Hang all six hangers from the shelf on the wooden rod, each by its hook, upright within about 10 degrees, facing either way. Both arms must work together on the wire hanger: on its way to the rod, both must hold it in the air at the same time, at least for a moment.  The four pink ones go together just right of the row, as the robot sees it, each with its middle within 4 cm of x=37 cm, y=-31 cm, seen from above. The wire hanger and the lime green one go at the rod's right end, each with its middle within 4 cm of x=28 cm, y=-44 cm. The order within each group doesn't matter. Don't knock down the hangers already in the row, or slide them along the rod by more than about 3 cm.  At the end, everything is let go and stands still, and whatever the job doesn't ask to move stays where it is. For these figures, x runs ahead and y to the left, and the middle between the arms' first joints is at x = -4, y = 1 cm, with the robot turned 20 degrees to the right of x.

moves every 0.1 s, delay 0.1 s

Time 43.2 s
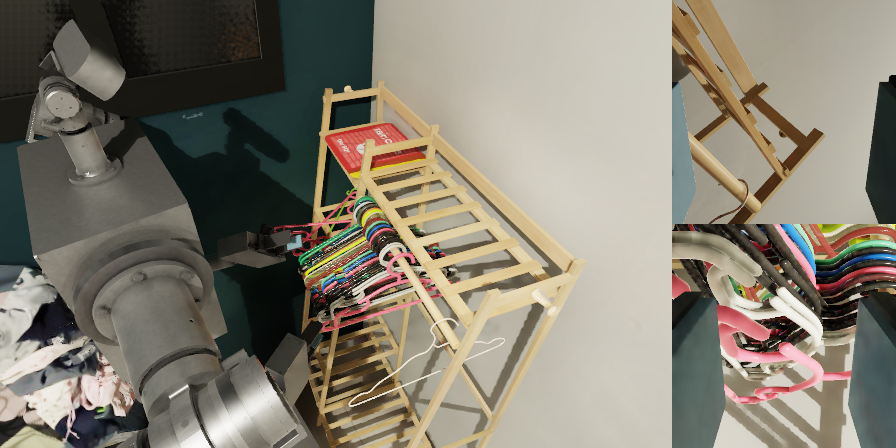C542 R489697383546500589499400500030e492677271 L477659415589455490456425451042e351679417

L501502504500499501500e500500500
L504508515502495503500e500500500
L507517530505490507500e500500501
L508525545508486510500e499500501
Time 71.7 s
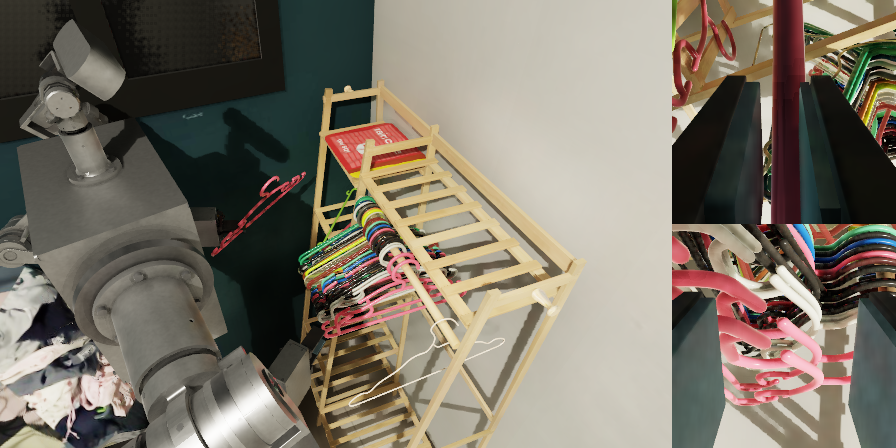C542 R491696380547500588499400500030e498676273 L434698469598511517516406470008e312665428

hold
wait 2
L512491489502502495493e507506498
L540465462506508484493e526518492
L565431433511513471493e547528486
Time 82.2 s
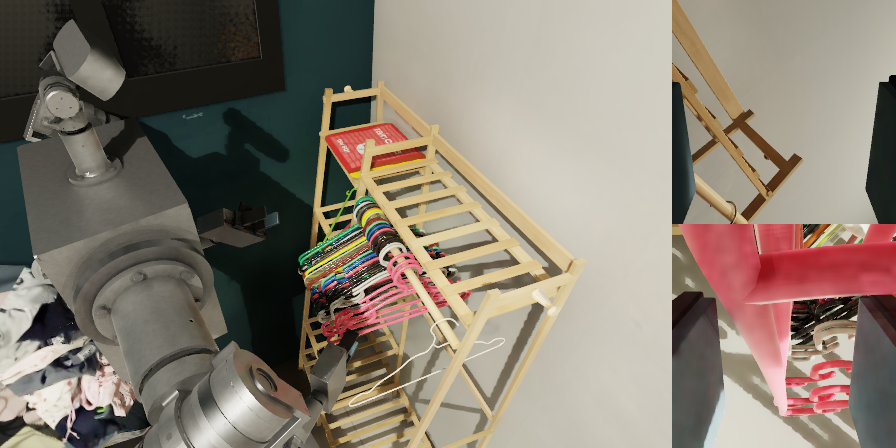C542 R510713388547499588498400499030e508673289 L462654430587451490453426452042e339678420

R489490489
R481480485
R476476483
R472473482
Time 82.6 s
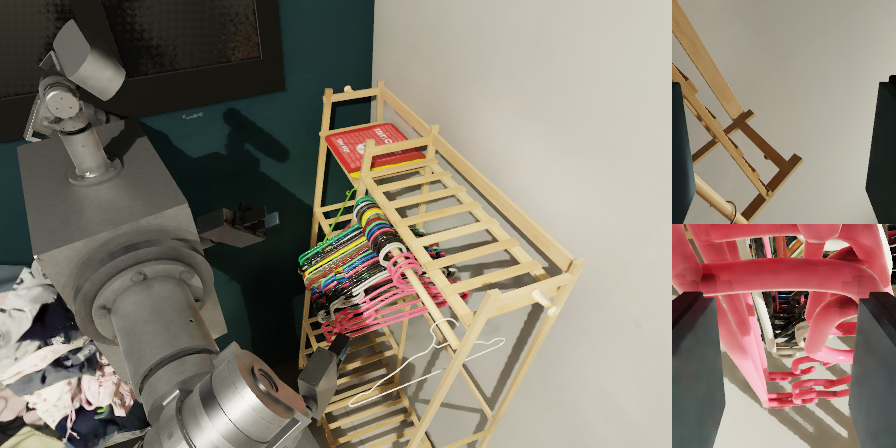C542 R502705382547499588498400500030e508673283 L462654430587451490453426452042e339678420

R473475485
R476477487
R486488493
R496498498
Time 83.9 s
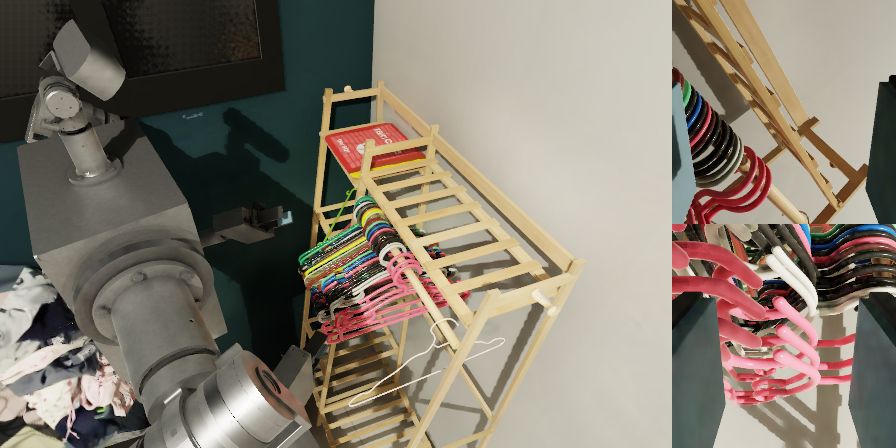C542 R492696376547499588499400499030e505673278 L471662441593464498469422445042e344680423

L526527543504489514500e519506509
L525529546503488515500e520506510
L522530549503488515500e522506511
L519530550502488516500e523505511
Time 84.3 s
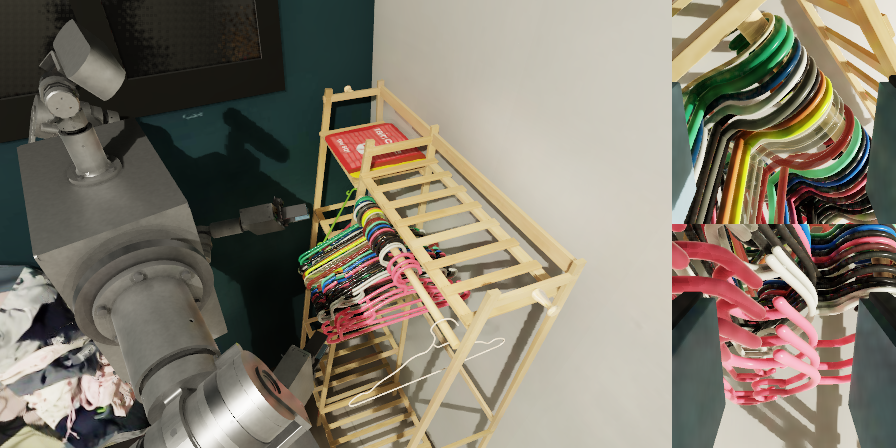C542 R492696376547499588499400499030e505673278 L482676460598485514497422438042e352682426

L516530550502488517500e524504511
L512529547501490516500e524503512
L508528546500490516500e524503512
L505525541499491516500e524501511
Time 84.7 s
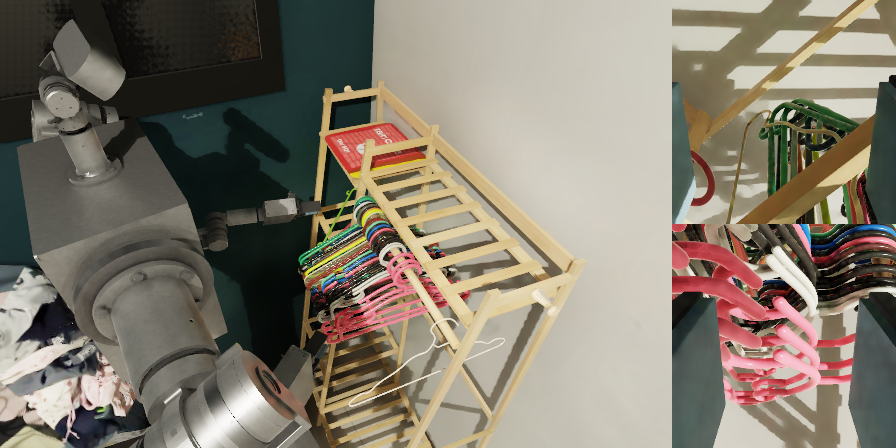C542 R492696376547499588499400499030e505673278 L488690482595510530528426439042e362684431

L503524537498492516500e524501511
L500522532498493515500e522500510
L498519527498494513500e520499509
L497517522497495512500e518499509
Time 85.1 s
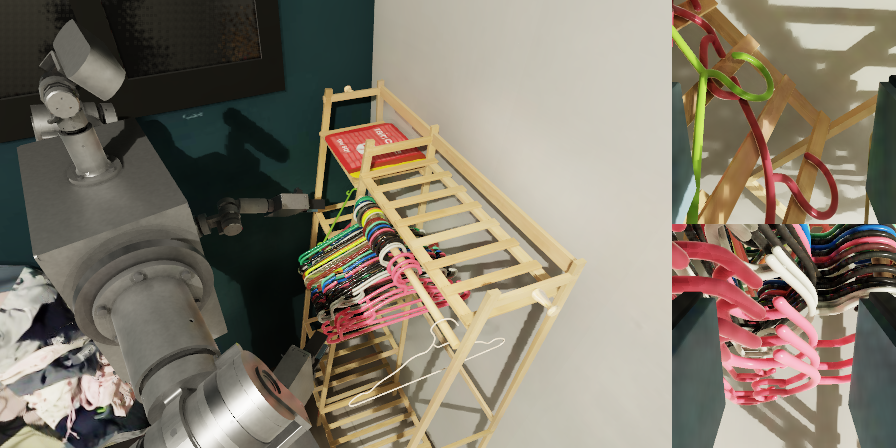C542 R492696376547499588499400499030e505673278 L488703498584536541554435446042e372684436

L496514518497496511500e516498508
L496511514497497509500e514498506
L496508510498498507500e511498505
L497505506498499505500e508499504
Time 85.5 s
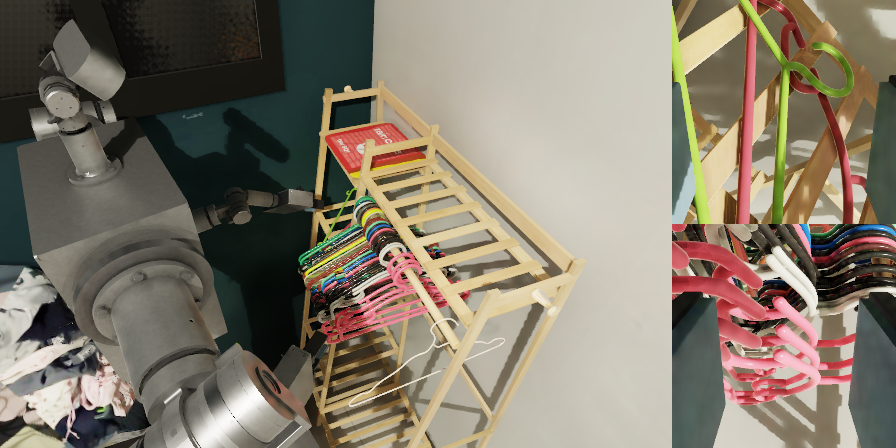C542 R492696376547499588499400499030e505673278 L486708504576548543565441452042e378684439

L499503503499500503500e505499502
Le502500501
hold
hold
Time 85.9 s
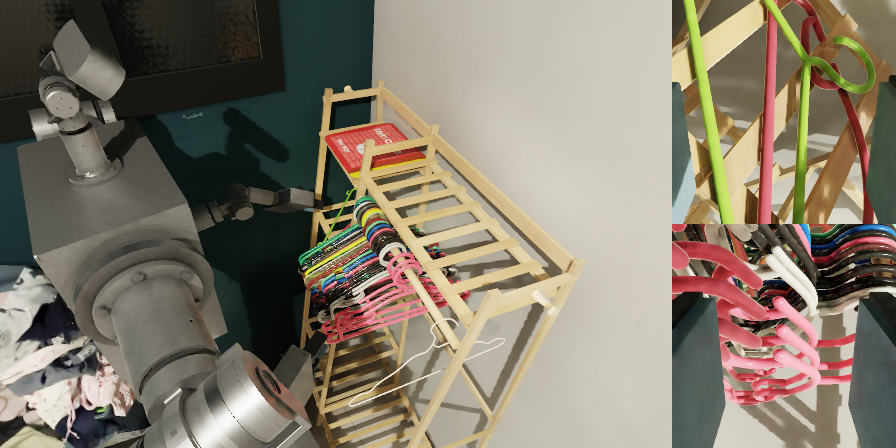C542 R492696376547499588499400499030e505673278 L485709505574552543567443452042e380683440

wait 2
L502501498499500500500e502500502
L509504493497501501500e504500508
L516509487494501504500e507500518
L518513484493501506500e510499526
L517516484495501507500e511498530
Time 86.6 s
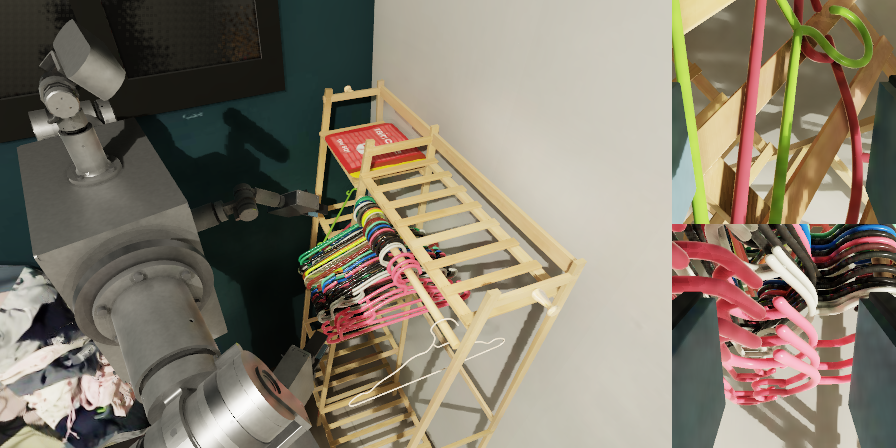C542 R492696376547499588499400499030e505673278 L490712501572558538569442456042e382683445

L512518489496498509500e513496533
L506519496498496511500e515494535
L500517505501494510500e514492534
L495514513503492509500e512491531
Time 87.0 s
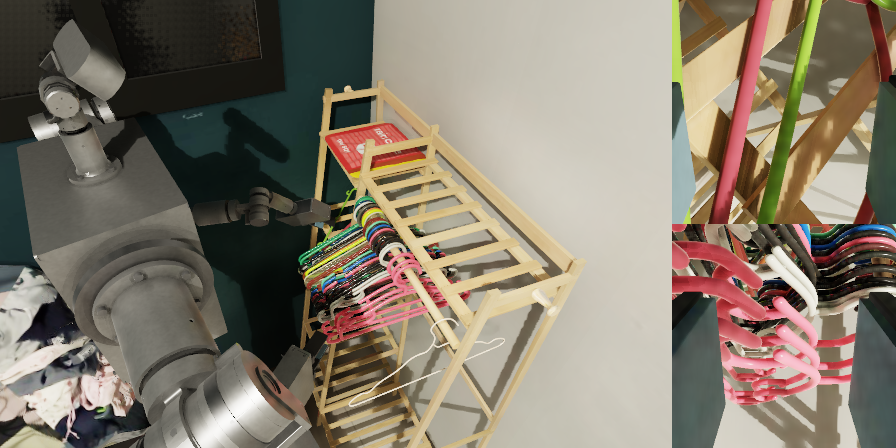C542 R492696376547499588499400499030e505673278 L494721497561569538579450463042e388681458

L492510517504493508500e511491527
L493506516504494506500e508492520
L496502510503496503500e505495511
L498500504e502498504
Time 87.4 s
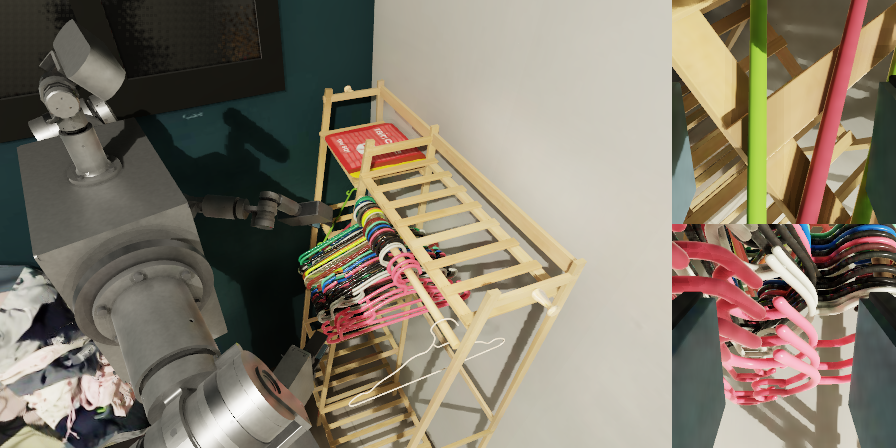C542 R492696376547499588499400499030e505673278 L491725503550573547587460470042e391678468

hold
hold
hold
hold
L502504502500500500481
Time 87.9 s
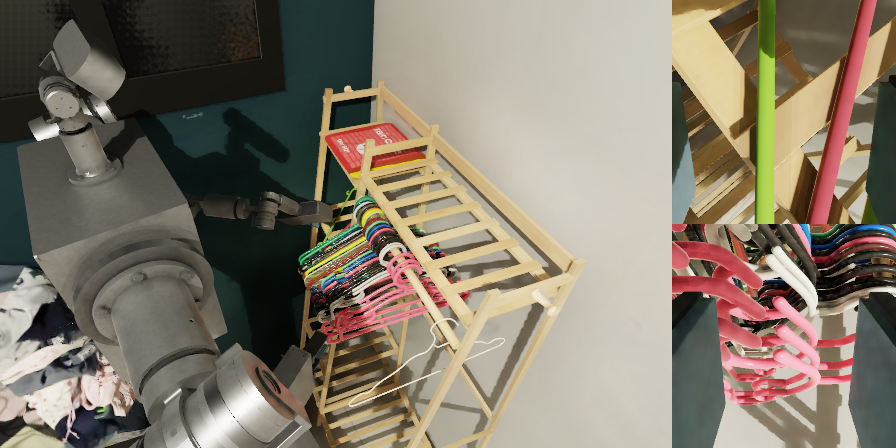C542 R492696376547499588499400499030e505673278 L491725503549573548587461470042e392678469

L504508505500500500481
L503509505500500500494
L503510505
L503510505
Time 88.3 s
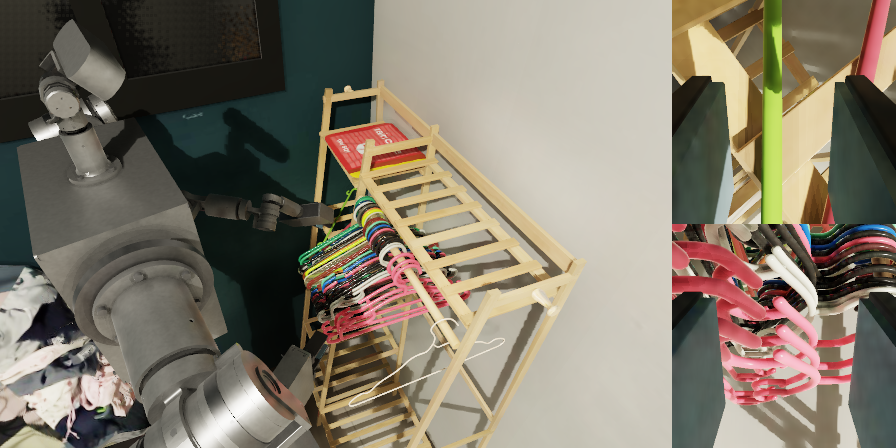C542 R492696376547499588499400499030e505673278 L492729505549573547587461470023e392678470

L503510505
L504509504
L505508505
L505506505
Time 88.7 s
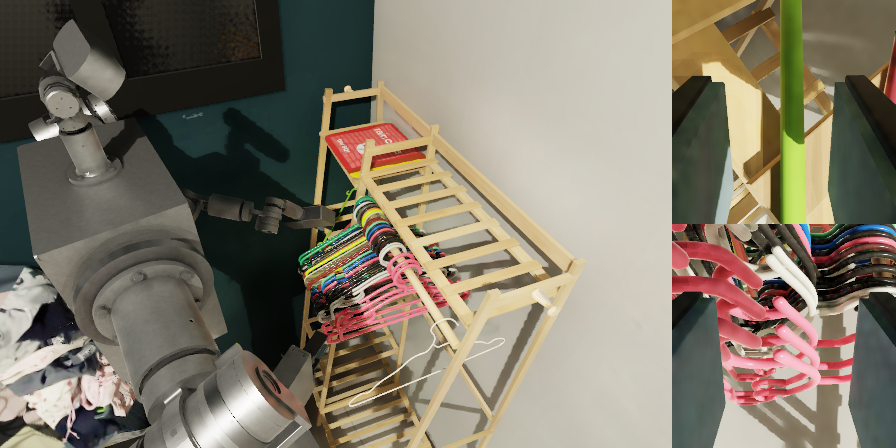C542 R492696376547499588499400499030e505673278 L493733508549573548587462470023e394677471

L504506505
L504505503
L503504502
L501501501500500500477
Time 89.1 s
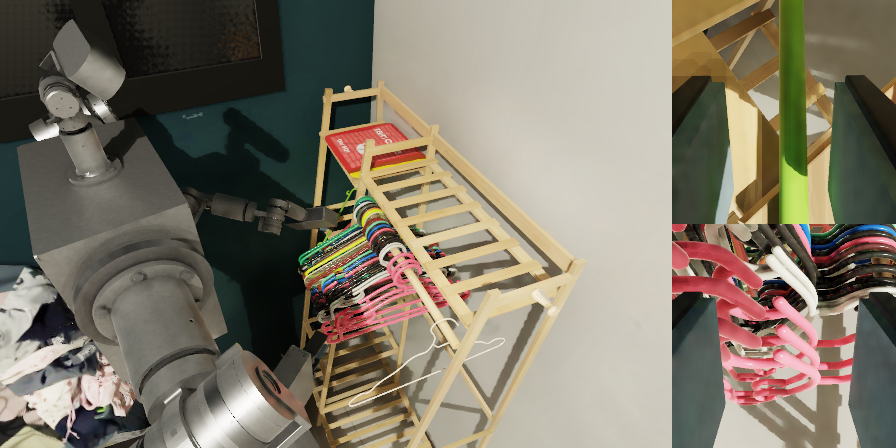C542 R492696376547499588499400499030e505673278 L495735509549573548587462470023e396676471

L500500500500500500477
L500500500500500500491
L500500500500500500493
L500500500500500500493
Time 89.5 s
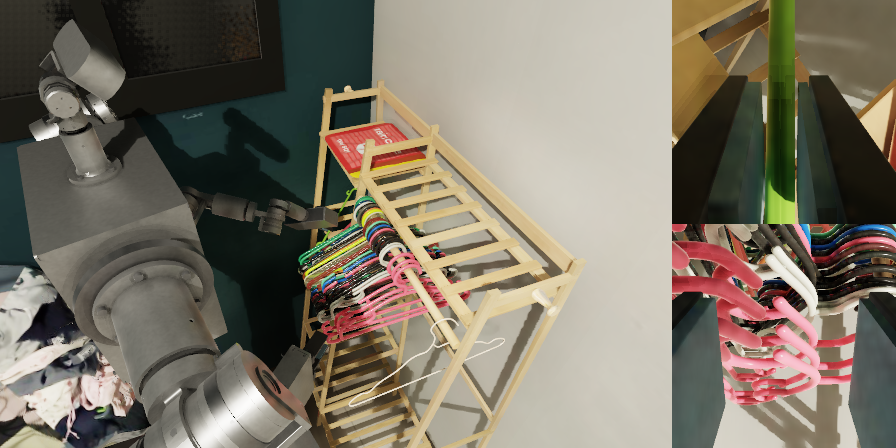C542 R492696376547499588499400499030e505673278 L495736509549573548587462470007e396676471

L501500500500500500493
L501496500499500499493
L500492499499500497493
L502487497499500494493
L502486496497500492493e487504505
L503484494496500488493e482506505
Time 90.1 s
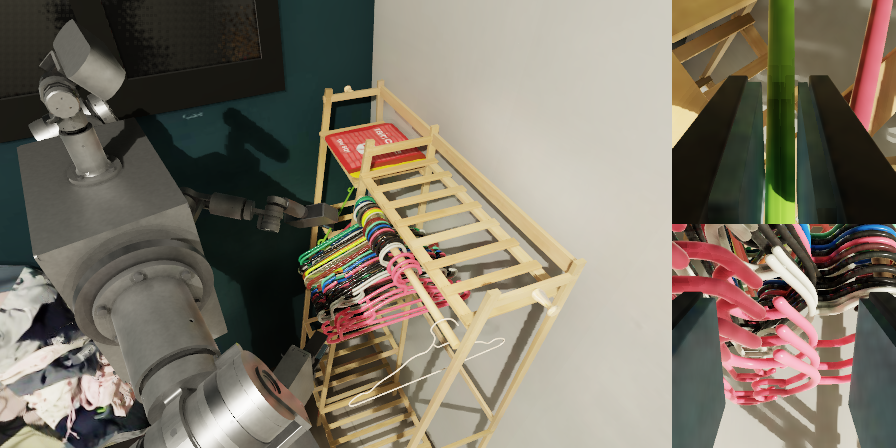C542 R492696376547499588499400499030e505673278 L497731508554570546584455471007e393677471

L503482493496500485493
L502485493495500485493
L503485492495500485493
L502489493496500488493
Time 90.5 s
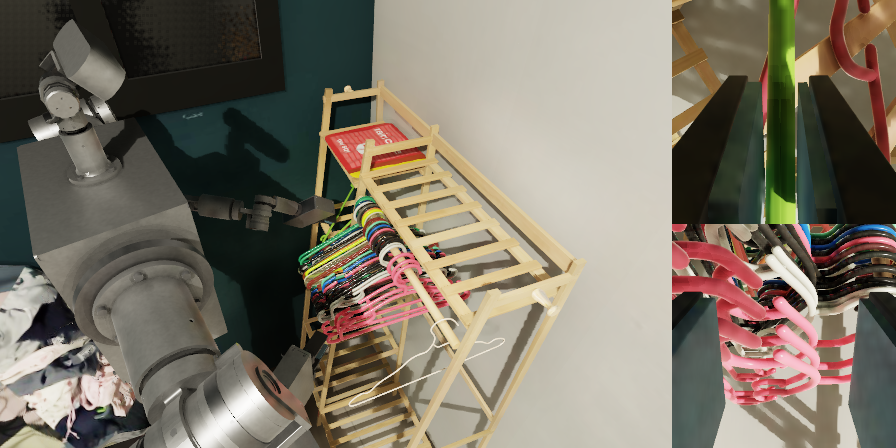C542 R492696376547499588499400499030e505673278 L499723505569559542572435474007e385680471

L502491495496500489493
L501496498498500494493
hold
hold
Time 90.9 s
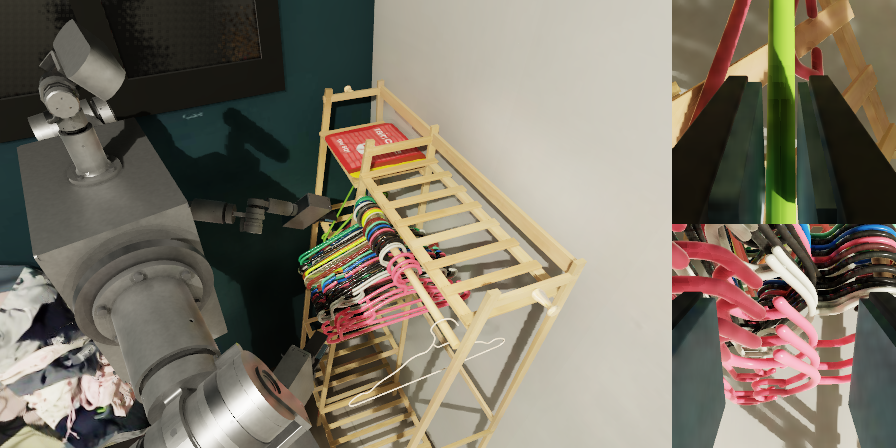C542 R492696376547499588499400499030e505673278 L499719504576552540563426477007e380682469

hold
L498501497499501499494e497501499
L493502492498502498494e488504495
L487504485497504495494e478507489
L480504479496505493494e467508483
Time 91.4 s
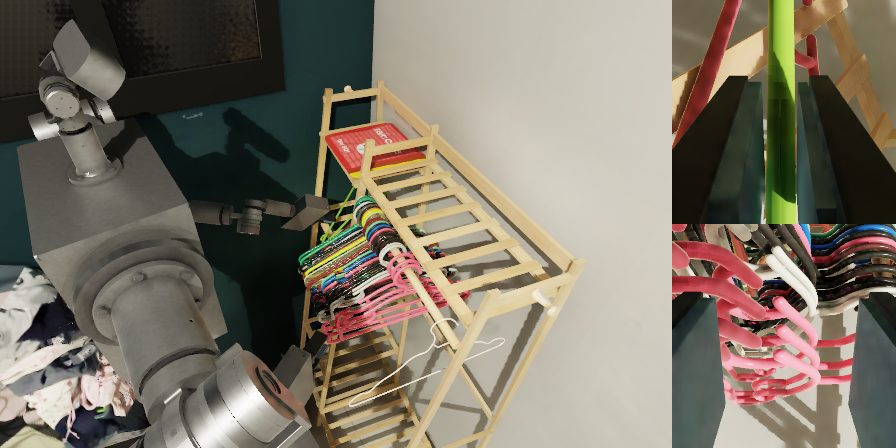C542 R492696376547499588499400499030e505673278 L498719501578550536560423477007e376683467

L471503477496505492494e460508478
L463498475497506489494e451506474
L456493475498506489494e446502471
L451488477499506489494e445497470
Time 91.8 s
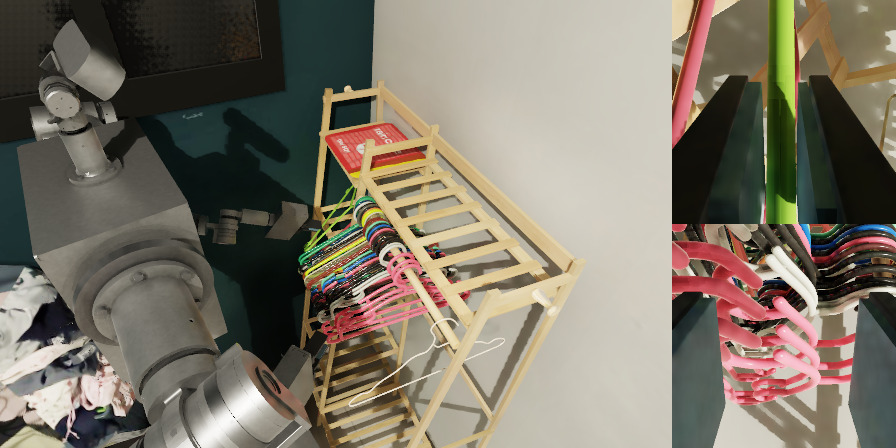C542 R492696376547499588499400499030e505673278 L483717489589537525543413475007e356684456

L447480477500506488494e443491469
L445475478502506489494e444486470
L446471478504506490494e448481472
L450471479505505492494e454479475
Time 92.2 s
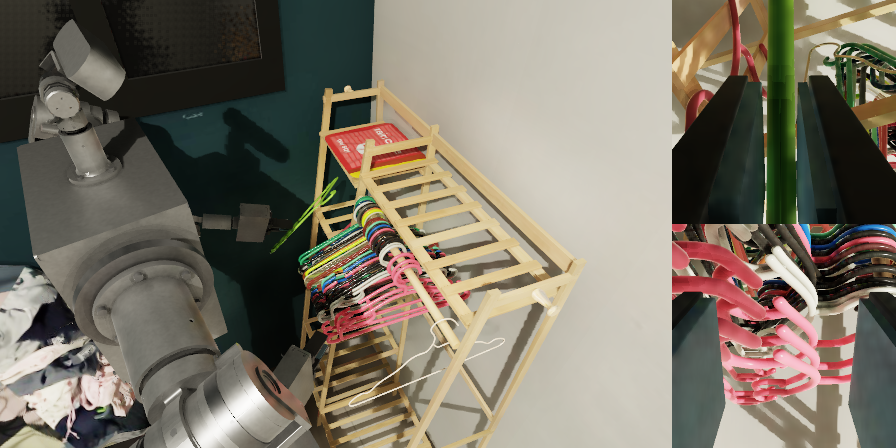C542 R492696376547499588499400499030e505673278 L460705479597519517524408469007e334680444

L455471480504505493494e460478478
L464474482504505494494e468479483
L473480486504504496494e477484488
L484488492502502498494e486490493
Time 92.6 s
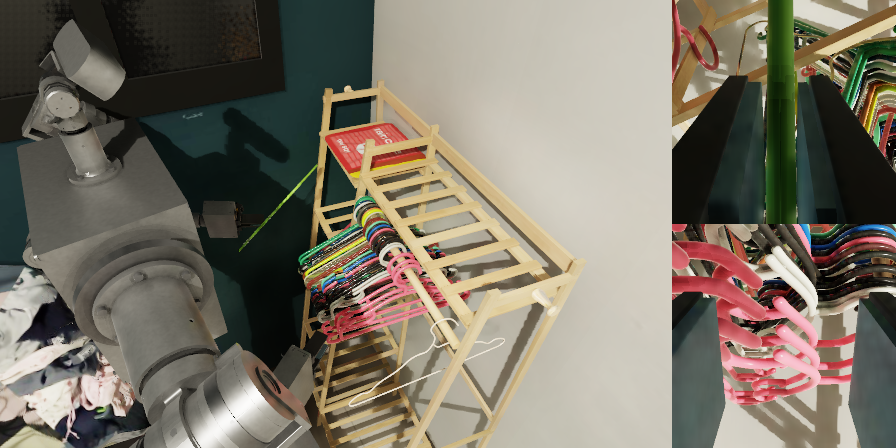C542 R492696376547499588499400499030e505673278 L445694472599509511512409461007e320672436

L494496497e495496497
hold
hold
hold
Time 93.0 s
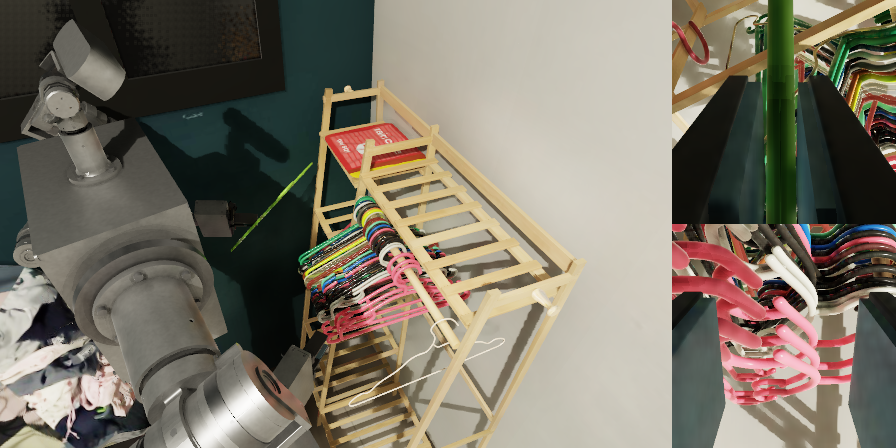C542 R492696376547499588499400499030e505673278 L443693471599509510512409461007e318671434

hold
L507495486500503497494e504502495
L523477449499509488494e516507481
L538451415499513477494e530510466
L539427404499514470494e538510460
L529420417500511470494e538507464
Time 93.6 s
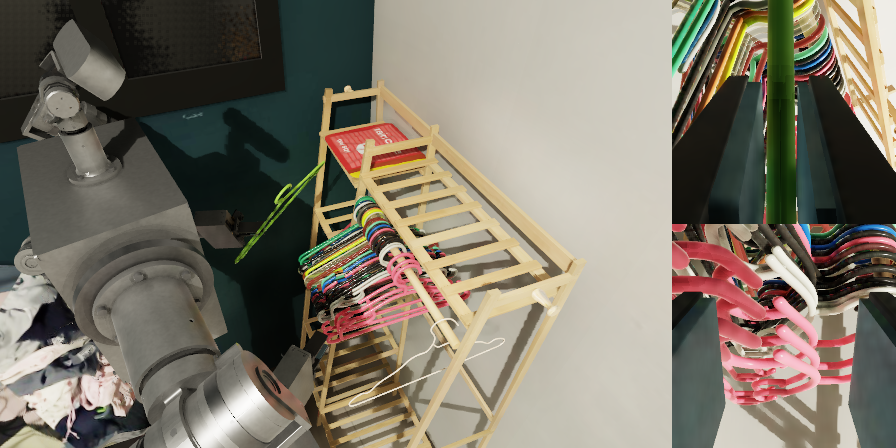C542 R492696376547499588499400499030e505673278 L456673439597478492477411462007e326673424

L515444451500505480494e526503477
L505479484500502492494e510501491
L501497497
hold
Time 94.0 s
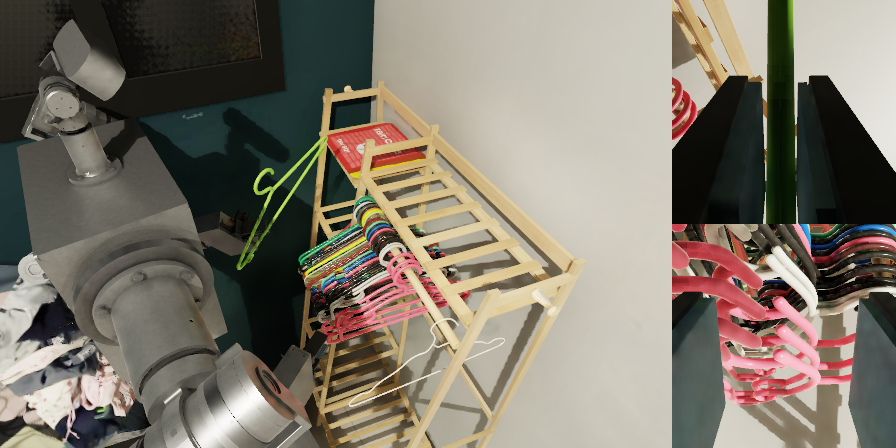C542 R492696376547499588499400499030e505673278 L460659426591461487459417463007e335675417

hold
hold
R497497505502498499500e500501505
R488486518509494495500e501502517
R476474533516488491500e502503533
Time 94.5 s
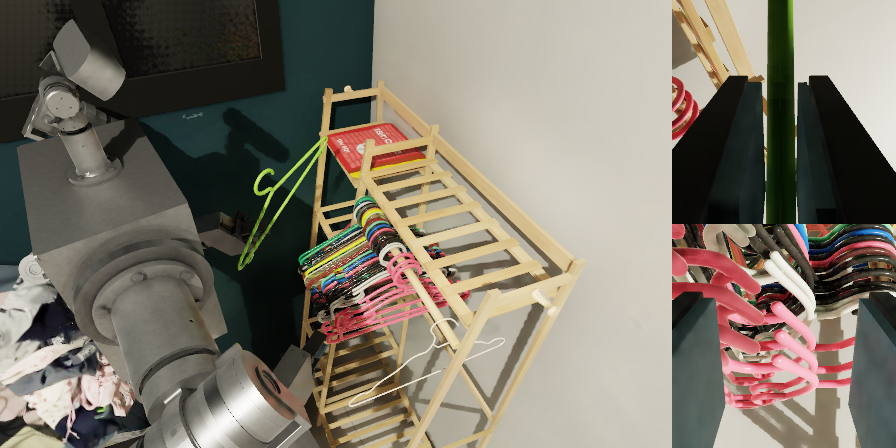C542 R491695378545495589497400496030e506673281 L460659427591461487459417463007e335675417

R463467541520481488500e503501545
R453464542522477485500e503497551
R449468537521476484500e501495553
R450475529518476485500e499492548
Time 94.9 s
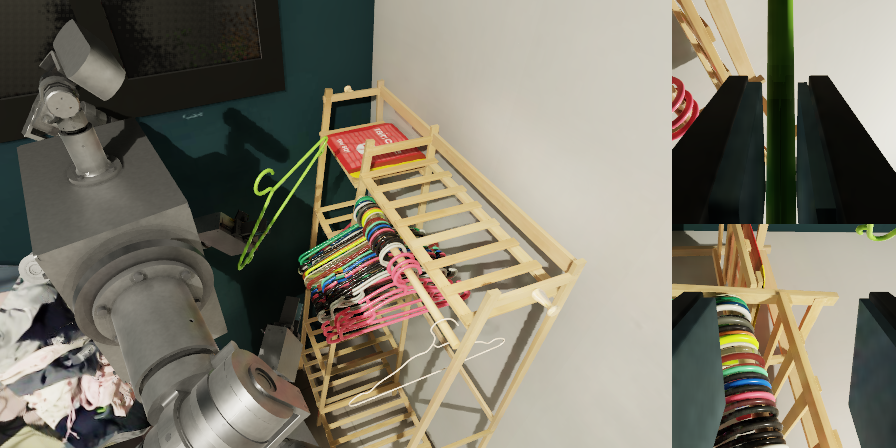C542 R474681394514462591485408464030e506673298 L460659427591461487459417463007e335675417

R459483520513480488500e499491538
R477491511507489492500e500494522
R492496504502496497500e500497508
R498499501
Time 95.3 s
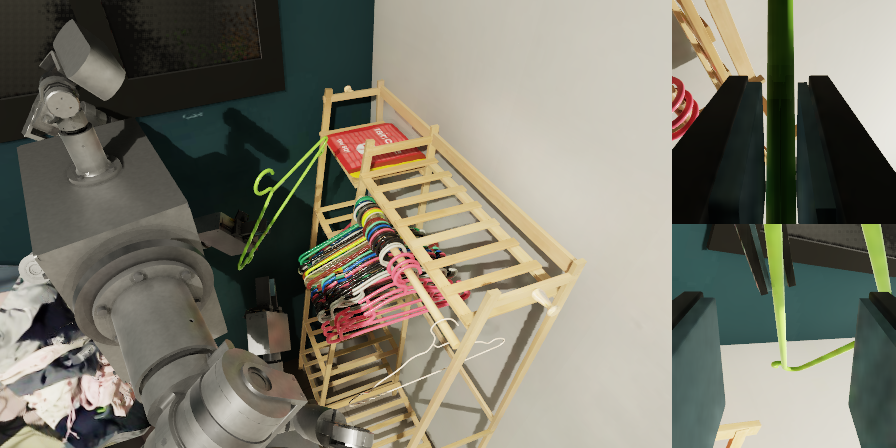C542 R459675401486447584483418446030e506671312 L460659427591461487459417463007e335675417

hold
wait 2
R497495512e498499506
R491481539501500498500e493497519
R486469556501500497500e489494527
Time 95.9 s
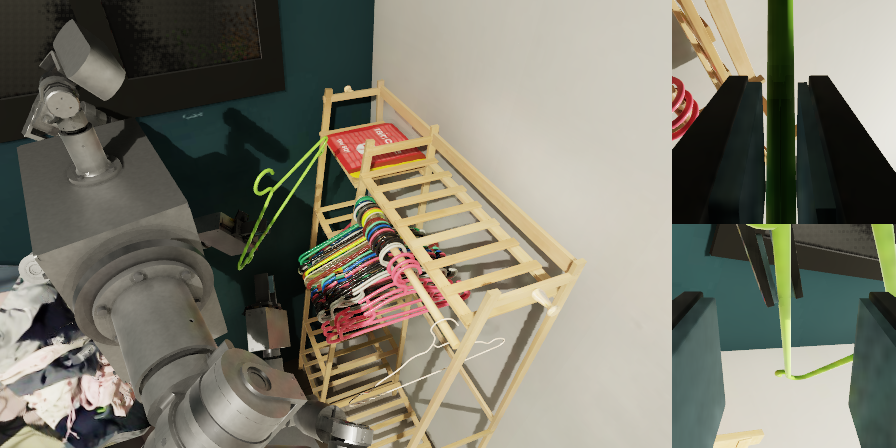C542 R458673406485448584482418446030e505670314 L460659427591461487459417463007e335675417

R489472544e491495522
R495487517e496498509
R500496503
hold
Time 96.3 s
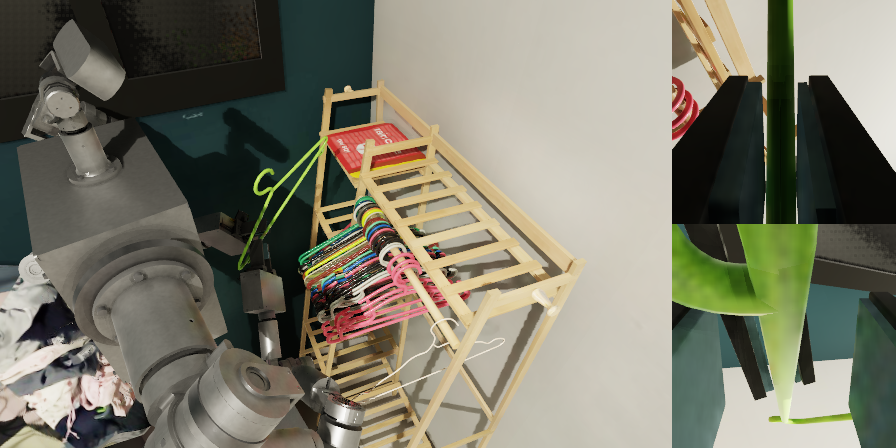C542 R454665420484448584481418445030e503669321 L460659427591461487459417463007e335675417

hold
hold
R500500500500500500470
R499500500500500500470
R500500500500500500485
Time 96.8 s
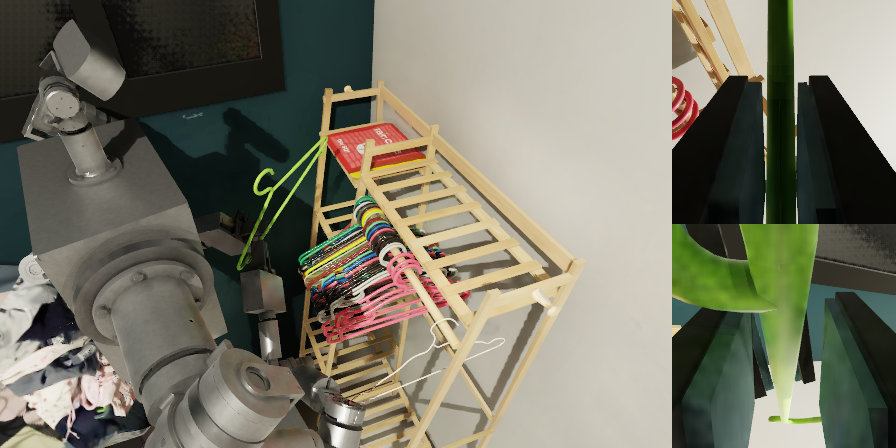C542 R454665420484448584481418445006e503669321 L460659426591461487459417463007e335675417

R500500500500500500495
R500500500500500500495
R500500500500501500495
L500499500500500500535
L500500500500500500535
L500500500500500500525
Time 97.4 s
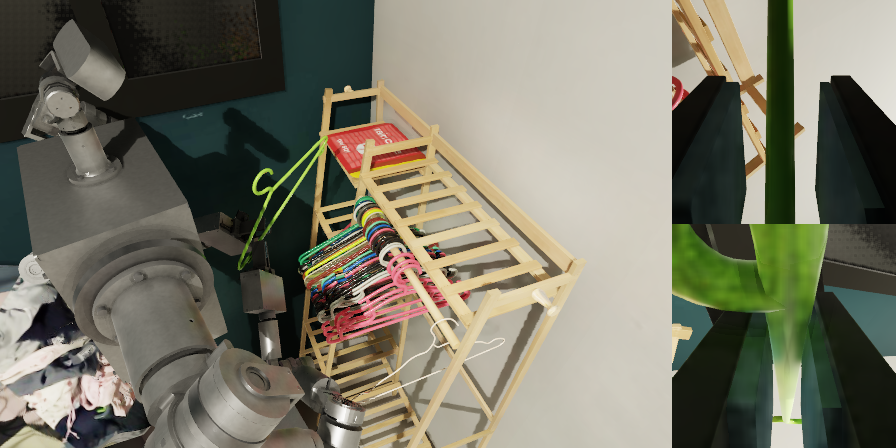C542 R454665420484448584480419445006e503669321 L460659426591461487459417463036e335675417

L500500500500500500506
hold
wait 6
R503506493e500502495
R509522474498504503495e499510479
